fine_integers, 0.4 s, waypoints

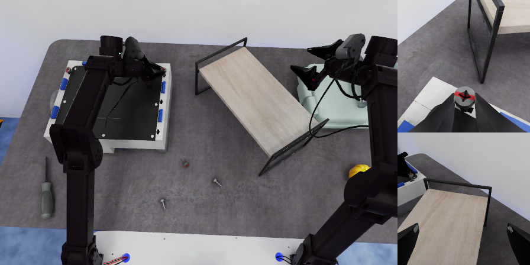R 507 -291 307, 62 70 -35, 74 -67 -3, 88. L 593 129 153, 37 -77 -51, -90 -44 2, 19. Camera -6 6 861, 45 -1 -89, 0 -100 1
50675,-29143,30684,-20625,-8925,-14123,8780,59261,12866,15310,20009,-12238,11190,1920

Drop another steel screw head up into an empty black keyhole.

50672,-29136,30703,-20615,-8942,-14131,8780,59226,12829,14813,20013,-12263,11209,0
